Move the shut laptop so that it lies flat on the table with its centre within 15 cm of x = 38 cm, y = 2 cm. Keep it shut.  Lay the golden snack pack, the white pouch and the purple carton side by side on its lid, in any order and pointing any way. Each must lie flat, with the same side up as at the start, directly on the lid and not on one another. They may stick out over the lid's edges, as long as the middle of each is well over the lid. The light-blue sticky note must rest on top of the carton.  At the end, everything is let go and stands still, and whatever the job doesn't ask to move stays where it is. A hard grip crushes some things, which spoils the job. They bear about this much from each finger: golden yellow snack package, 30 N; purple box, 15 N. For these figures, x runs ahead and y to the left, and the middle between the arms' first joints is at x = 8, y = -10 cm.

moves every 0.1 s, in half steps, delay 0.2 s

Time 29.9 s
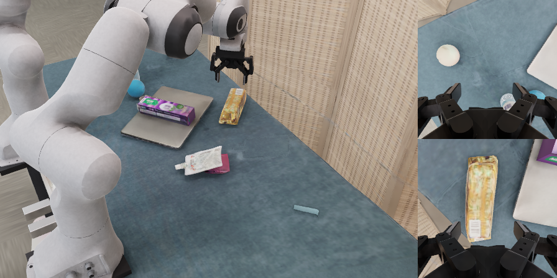C540 R520701563499600500402499519082e470598461 L457678621500600500512500401080e392564535

R513500505498508499500
R513502505500508500500
R511502504500508500500
R508500502
hold
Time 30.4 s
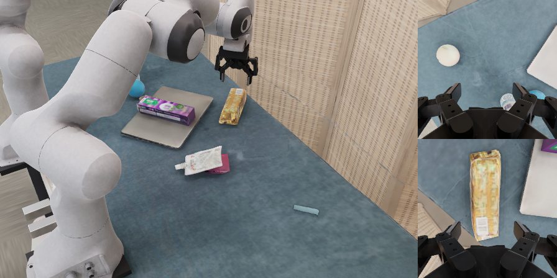C540 R523701564499600500403499525082e471601462 L457678621500600500512500401080e392564535

hold
hold
hold
R495516485
R492530470
R492552465501498498500
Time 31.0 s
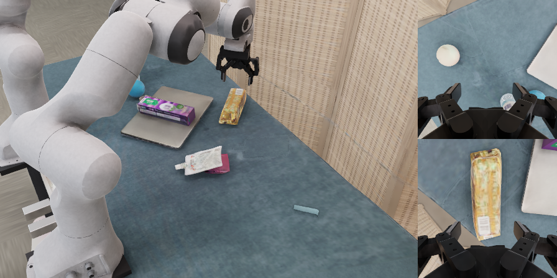C540 R523702564499600500404499526082e471602462 L457678621500600500512500401080e392564535

R495558469
R497560485
R499558495
R502542501
R502530501
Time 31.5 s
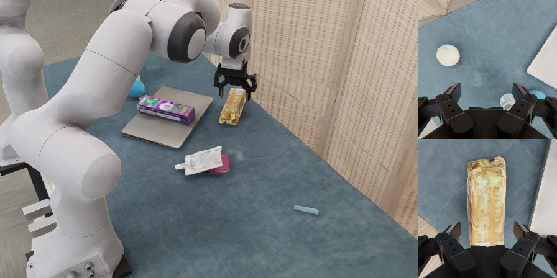C540 R522717557499600500403499526082e472602461 L457678621500600500512500401080e392564535

R502508501499500497475
R502500501498500499475
R502498501498500499479
R500498500500500500489
R500490500
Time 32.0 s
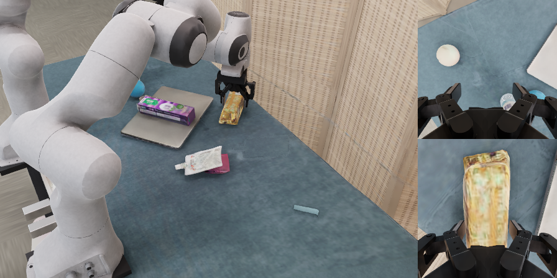C540 R522720557500600500403500526064e472604462 L457678621500600500512500401080e392564535

R500478500
R498454499
R497438498
R486426492
R476422486
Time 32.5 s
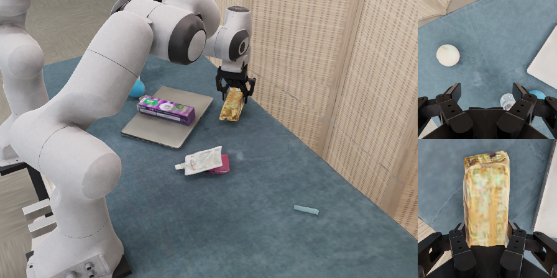C540 R522714558501600500403501526058e471601461 L457678621500600500512500401080e392564535

R466430478
R461438475
R477470484
R491492495
R503504502
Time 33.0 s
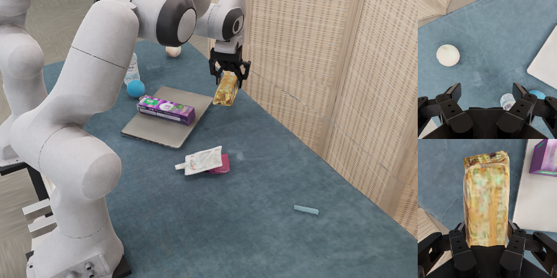C540 R516697554500600500403500526058e467589456 L457678621500600500512500401080e392564535

hold
R499494502
hold
hold
hold
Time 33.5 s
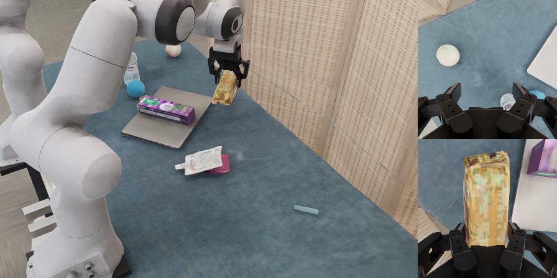C540 R515697554500600500403500526058e466588455 L457678621500600500512500401080e392564535

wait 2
R477500487500484500500
R455502474500470500500
R440500463500464500500
R445500464501464498500
R447500465501464498500
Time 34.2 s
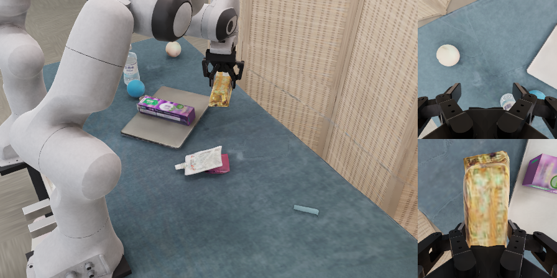C540 R509697551500600499401500511058e464584453 L457678621500600500512500401080e392564535

R447502465501462498500
R442500464500462500500
R447500465500464500500
R446500466500464500500
R446500466501464498500
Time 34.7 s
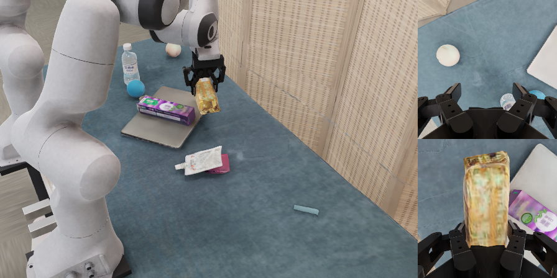C540 R494697542500600500403500476058e459575445 L457678621500600500512500401080e392564535

R446500466501464498500
R447498465500464500500
R446500466500462500500
R445498468500462500500
R443500467500464500500
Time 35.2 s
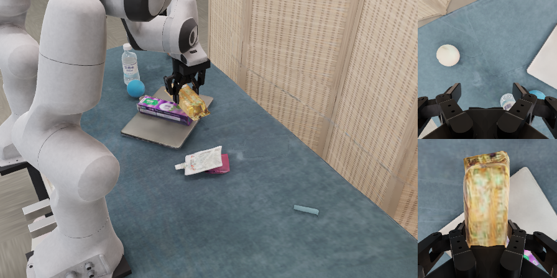C540 R479697533500600499417500445058e453569439 L457678621500600500512500401080e392564535

R444500465500464500500
R446502466502464501500
R446502466502464501500
R448514470502464501500
R451526472500464500500
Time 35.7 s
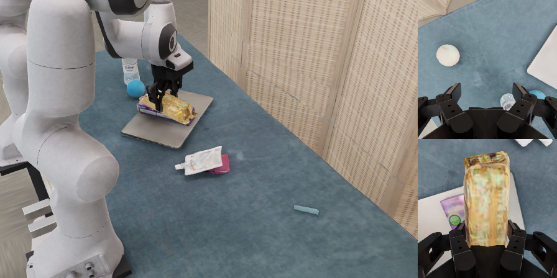C540 R464698524500600499441500419058e447564434 L457678621500600500512500401080e392564535

R467548481500472500500
R479560488500482500500
R493564500502492501500
R501560503
R503540506
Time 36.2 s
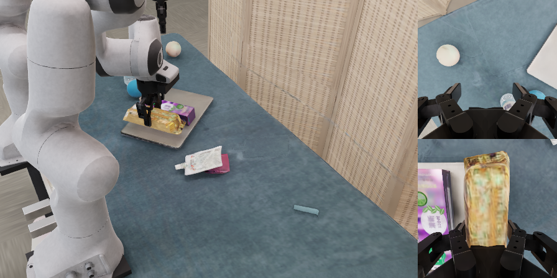C540 R455710518499600499463499407058e447565435 L457678621500600500512500401080e392564535

R501528505
R501512505501500498519
R501504503501500498519
R501500503501500498515
R499500502498500499506
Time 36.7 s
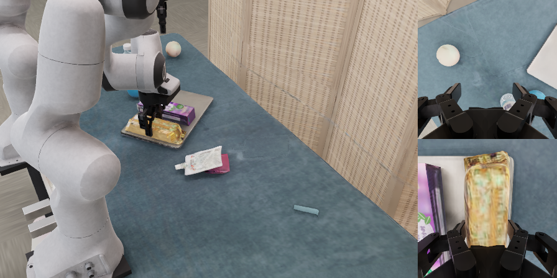C540 R455716518500600500463500407066e451569440 L457678621500600500512500401080e392564535

R500484500
R499466502
R501436498
R502420492
R512424470500486500460
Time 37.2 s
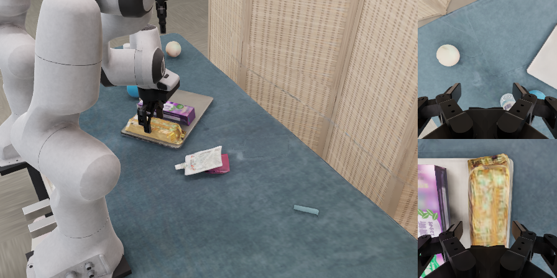C540 R455711519500600500463500407076e449567437 L457678621500600500512500401080e392564535

R520438454499472502460
R528468440501472503462
R528484443501476503471
R526498443500478500480
R528502443500476500490
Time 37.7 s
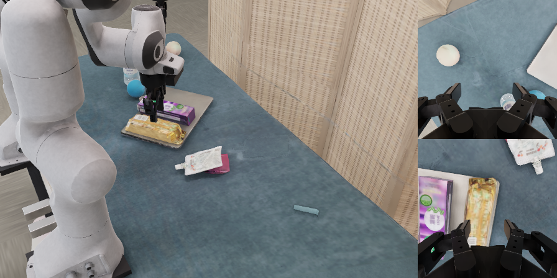C540 R460696510500600500480500402049e438559423 L457678621500600500512500401080e392564535

R533504443500476500500
R531506442502478501500
R529510445502478501500
R527512444502476501500
R527516449500478500500
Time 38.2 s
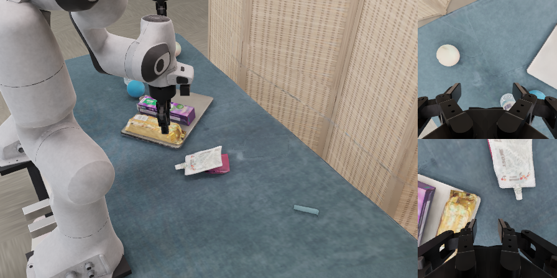C540 R468697495500600500501500400034e433557416 L457678621500600500512500401080e392564535

R524516458500482500500
R518512469500486500500
R510506483500492500500
R508506486500494500500
R508506486500492500500
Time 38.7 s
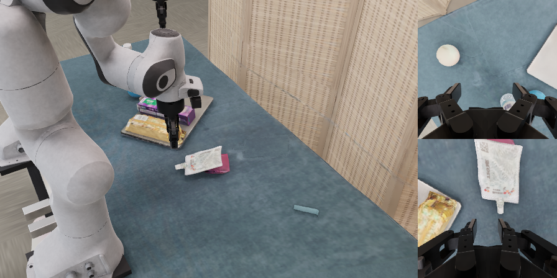C540 R474700483500600500517500401034e432556413 L457678621500600500512500401080e392564535

R510508483500492500500
R511506485500494500500
R507506488500494500500
R507506488
R507506488500494500500
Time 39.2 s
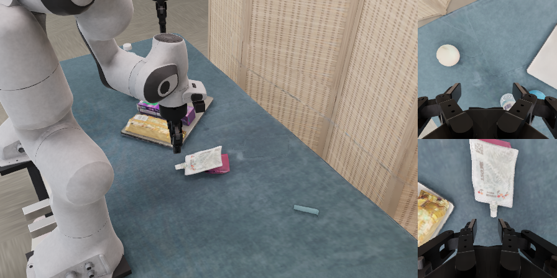C540 R476702480500600499523499403034e433556413 L457678621500600500512500401080e392564535

R508504491500494500500
R505502496
hold
hold
hold
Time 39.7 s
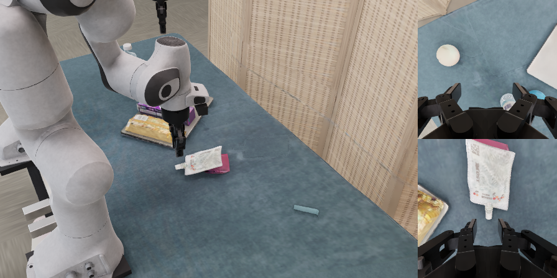C540 R477703478500600499526499404034e434556413 L457678621500600500512500401080e392564535

R499518497
R497536494
R499556495
R501560498503500499500
R502554501
R502548501
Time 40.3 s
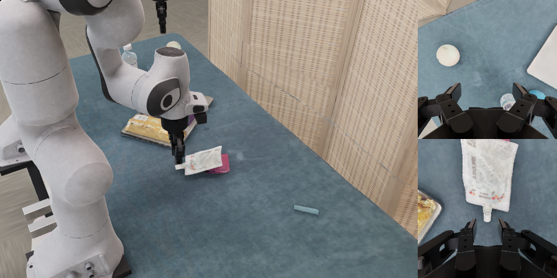C540 R476710476500600500527500404034e440558417 L457678621500600500512500401080e392564535

R503534502
R504524505
R502510504500500500466
R502502501500500500466
R500498500500500500470
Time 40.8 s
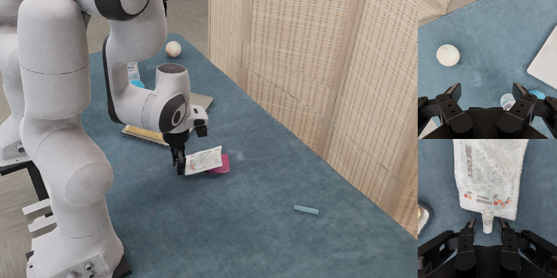C540 R477720476500600500527501404032e451562425 L457678621500600500512500401080e392564535

R500498500500500500479
R500498500500500500485
R500498500500500500485
R500486500500500500485
R500476500
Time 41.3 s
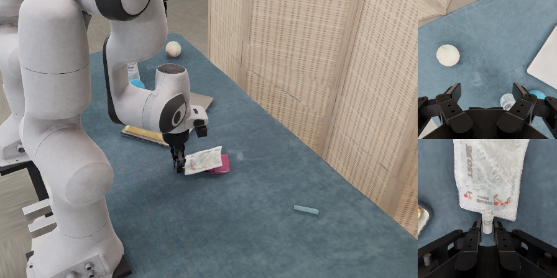C540 R477720477500600501527501404015e450562424 L457678621500600500512500401080e392564535

R500454500
R500444500
R499428513
R498422524
R495430536
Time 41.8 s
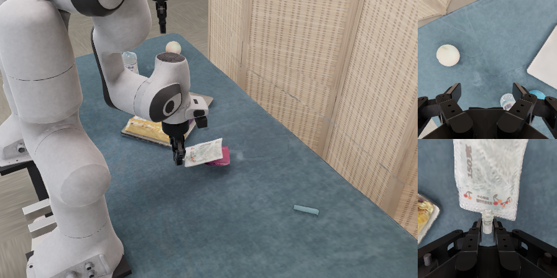C540 R477710477500600501527501404015e441558418 L457678621500600500512500401080e392564535

R496442539
R499474525
R499492509
hold
hold
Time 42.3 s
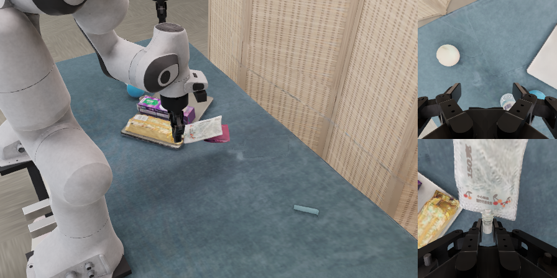C540 R476697484500600500527500404015e430556411 L457678621500600500512500401080e392564535

R502498504
hold
hold
hold
hold
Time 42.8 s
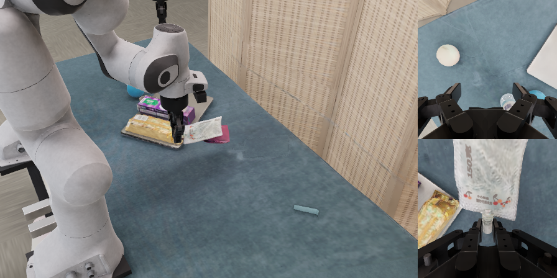C540 R476697484500600501527501404015e430556412 L457678621500600500512500401080e392564535

R494500527500506500490
R489500551500510500490
R485500570500512500490
R485502565498514499490
R488500565498512499490
R487500566498512499490
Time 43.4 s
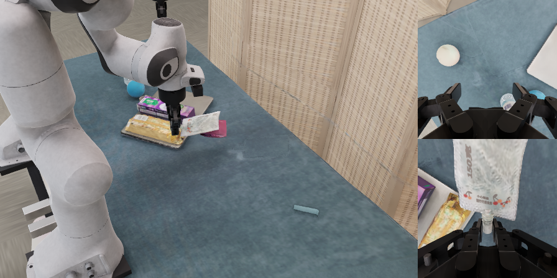C540 R474697494500600501519501402015e434557416 L457678621500600500512500401080e392564535

R487500566499514502490
R486500564498512499490
R485500565498512499490
R487498566498514499490
R487500566500512500490
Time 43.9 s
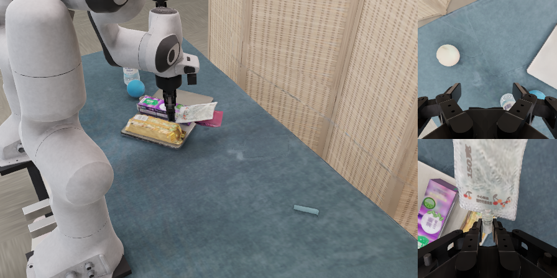C540 R470697511500600501507501400015e443560425 L457678621500600500512500401080e392564535

R490500566500512500490
R488500565498514499490
R489498567498514499490
R489498567498512499490
R487500566498512499490
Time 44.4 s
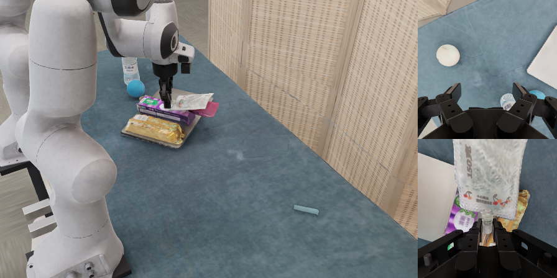C540 R466697528499600501495501400015e449565434 L457678621500600500512500401080e392564535

R488500565498512499490
R489498567498512499490
R488498565498514499490
R490498566498514499490
R489500567501512498490
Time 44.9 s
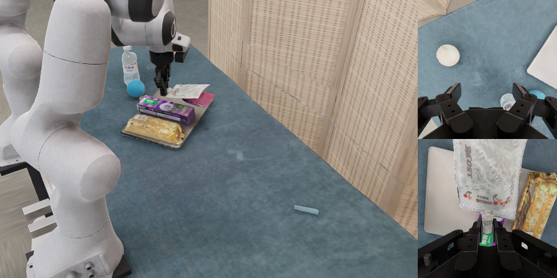C540 R462697545499600500483500402015e453572445 L457678621500600500512500401080e392564535

R489500567501512498490
R489502567498512499490
R487502566498514499490
R491514564498514499490
R492528558498512499490
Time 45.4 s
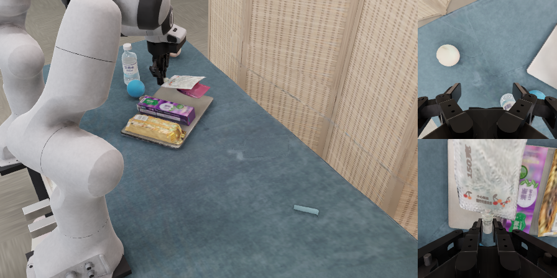C540 R458697564499600500469500405015e453582457 L457678621500600500512500401080e392564535

R495548541498510499490
R499558530501506498490
R501558510
R504554505
R503538502
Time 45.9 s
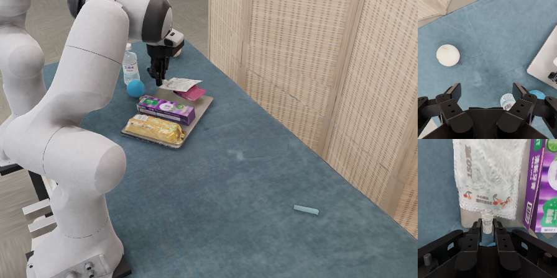C540 R456708573500600500463500407015e453593466 L457678621500600500512500401080e392564535

R502524504
R501506503500500500517
R502500501500500500517
R502498501500500500517
R501500498500500500508
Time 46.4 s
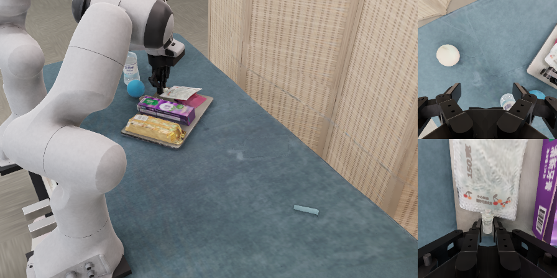C540 R456715574500600500463500407024e453597468 L457678621500600500512500401080e392564535

R501480498
R501462498
R504428493
R508410486
R526422467
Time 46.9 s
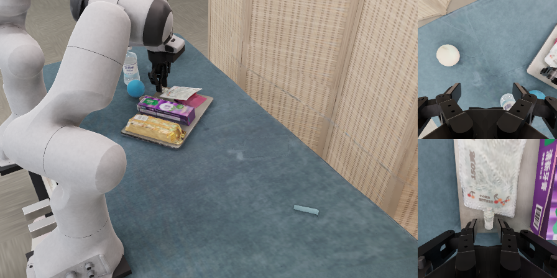C540 R457710574500600501462501407032e453594466 L457678621500600500512500401080e392564535

R538446450
R546480441499498502500
R544492444
R541498445
R541500445502496501500
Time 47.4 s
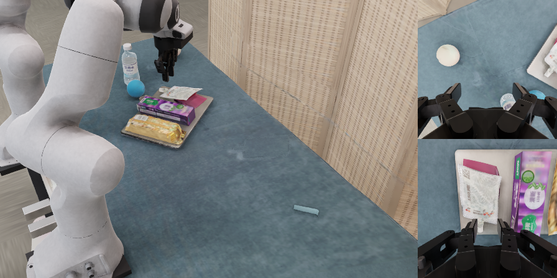C540 R465695564500600500463500407032e454582456 L457678621500600500512500401080e392564535

R544500444
R544498444
R544498444
R542500443
R544502444500498500500
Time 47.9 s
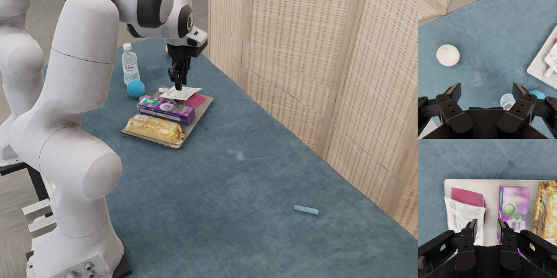C540 R477695550500600500464500407032e456576448 L457678621500600500512500401080e392564535

R544502444
R543502446
R543502446502498501500
R545504445
R545506445502496501500
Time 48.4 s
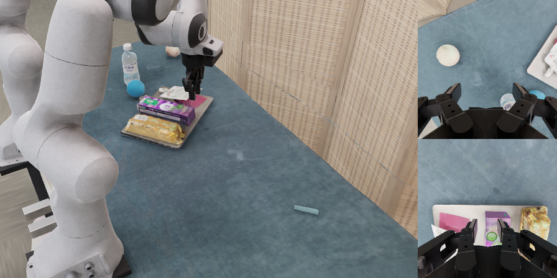C540 R489695536500600500465500406032e457571440 L457678621500600500512500401080e392564535

R544506444
R543506446
R543504446
R543504446
R543506446500498500500
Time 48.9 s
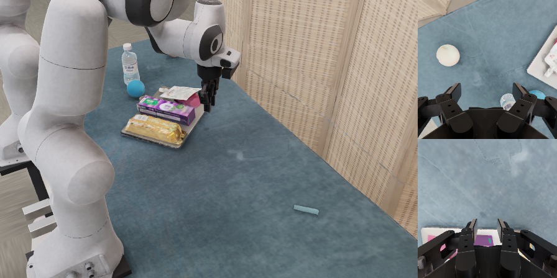C540 R501697522500600500467500406032e459568434 L457678621500600500512500401080e392564535

R543506446
R544506447
R544504447502498501500
R544504447
R543506446500496500500
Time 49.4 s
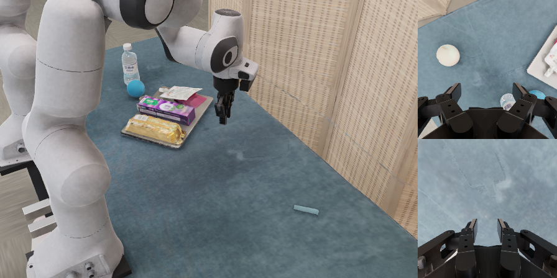C540 R513699508500600500468500405032e460567429 L457678621500600500512500401080e392564535

R543506446
R543506446
R545506445
R545506445
R544506447502498501500
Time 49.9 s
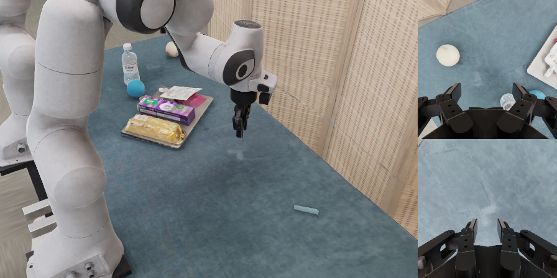C540 R525700494500600499469499405032e463566425 L457678621500600500512500401080e392564535

R543506449
R544508447500496500500
R543508449
R545508450
R546506448
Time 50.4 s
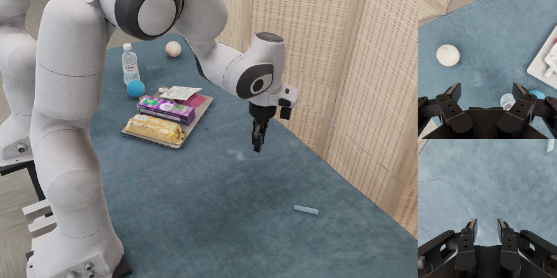C540 R536702480500600500471500404032e466566421 L457678621500600500512500401080e392564535

R547508446
R546508448502498501500
R547508451
R548506449502498501500
R543506453
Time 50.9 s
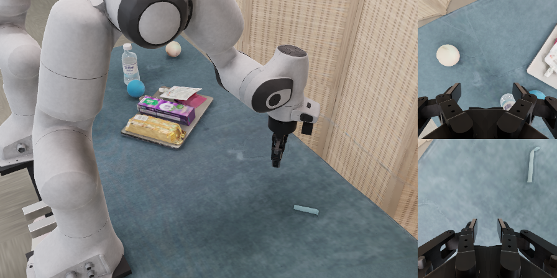C540 R550703465500600500471500404032e470568418 L457678621500600500512500401080e392564535

R534506462500498500500
R526506471
R513502485
R512502486
R512502486
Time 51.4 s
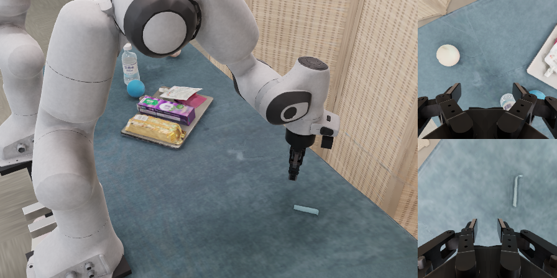C540 R557704456500600500472500404032e474570415 L457678621500600500512500401080e392564535

R515504481
R513504485
R510502490
R508502491500498500500
R510502487
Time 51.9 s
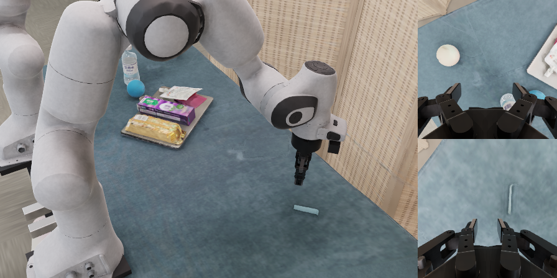C540 R561705452500600500472500404032e476571415 L457678621500600500512500401080e392564535

R510502487
R507502495
hold
hold
hold
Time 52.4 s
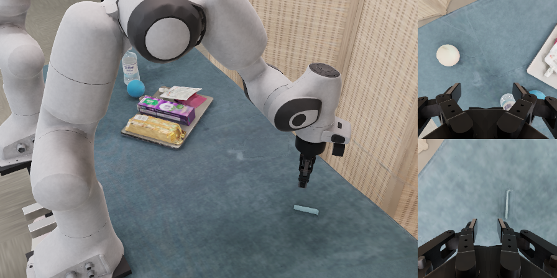C540 R563705450500600500473500404032e477571414 L457678621500600500512500401080e392564535

hold
R501510482
R503520463
R504534445
R504540445
R501548466
R501550482
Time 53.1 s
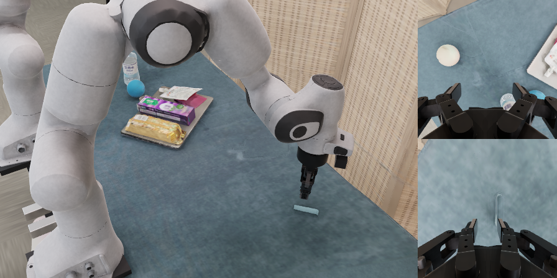C540 R563710442500600500473500404032e479572412 L457678621500600500512500401080e392564535

R502540497
R503528499
R503508499500500500468
R500502500500500500468
R501498498500500500472
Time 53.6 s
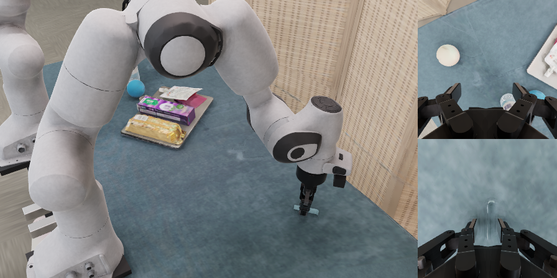C540 R563720438500600500473500404030e484577412 L457678621500600500512500401080e392564535

R501498498500500500481
R501498498500500500491
R498498499
R498486499
R498476499
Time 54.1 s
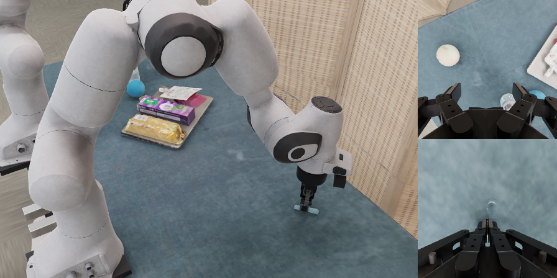C540 R563720438500600500473500404002e484576412 L457678621500600500512500401080e392564535

R497454501
R496444502
R490430510
R481424517
R472432525
